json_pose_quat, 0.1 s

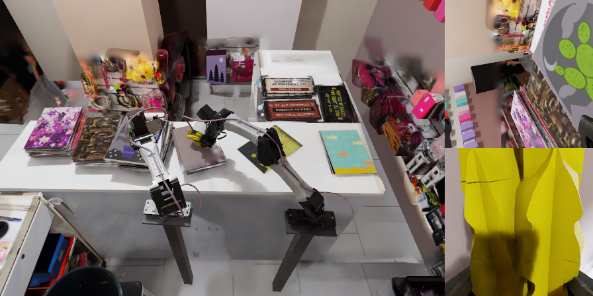R 344 177 103, 24 35 -91, 94 -31 13, 54. L 269 455 286, 81 40 -43, -38 -19 -90, 89. Camera -588 28 1178, 64 5 -77, 7 -100 0
{"right": {"position": [0.344, 0.177, 0.103], "rotation": [0.068, -0.782, -0.585, -0.205], "gripper": 0.054}, "left": {"position": [0.269, 0.455, 0.286], "rotation": [0.455, -0.717, 0.447, -0.283], "gripper": 0.089}}

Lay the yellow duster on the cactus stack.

{"right": {"position": [0.356, 0.207, 0.097], "rotation": [0.084, -0.767, -0.581, -0.258], "gripper": 0.013}, "left": {"position": [0.269, 0.455, 0.285], "rotation": [0.454, -0.717, 0.447, -0.283]}}
